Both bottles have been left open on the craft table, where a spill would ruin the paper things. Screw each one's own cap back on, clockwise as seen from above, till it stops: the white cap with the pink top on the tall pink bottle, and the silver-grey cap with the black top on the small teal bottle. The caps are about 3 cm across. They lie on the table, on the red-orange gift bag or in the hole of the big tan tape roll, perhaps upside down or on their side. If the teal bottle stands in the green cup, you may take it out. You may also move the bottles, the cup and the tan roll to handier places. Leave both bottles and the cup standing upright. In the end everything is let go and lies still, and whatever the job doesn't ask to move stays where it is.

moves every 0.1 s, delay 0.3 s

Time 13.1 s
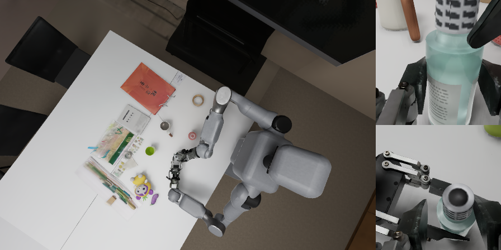C586 R471777211437573472461502592042e549700314 L473787218505522597600499495040e547746105

R496496504500477501500
R496497504500478500500e501474499
R495497504501477500500e497474492
R494497503502476502500
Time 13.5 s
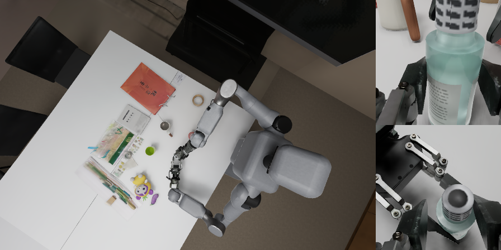C586 R472777211452572451430501571042e554693321 L473787218505522597600499495040e547746105

R494497503501475502500
R496498502500474501500
R494498502501473501500
R494498501501472501500
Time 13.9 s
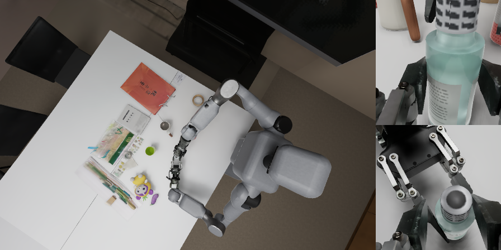C586 R473777211472572437409502542042e552686318 L473787218505522597600499495040e547746105

R494498500501477501500e483517473
R494500500501482501500e486522477
R496497495498491500500
R495497495
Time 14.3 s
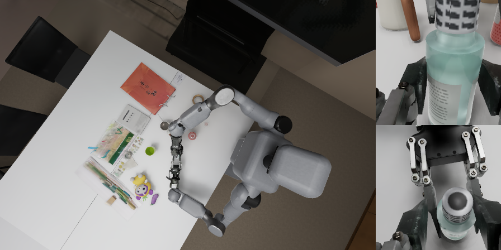C586 R474776211499573431400501503042e546687309 L473787218505522597600499496040e547746105

R499498497
R500497497
R501497497
R501497497
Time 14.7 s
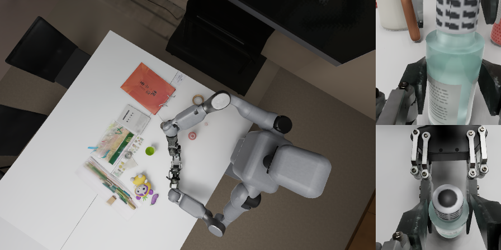C586 R472777212507572431400501492042e543692304 L473787218505522597600499496040e547746105

R501498498
R501499498
hold
hold
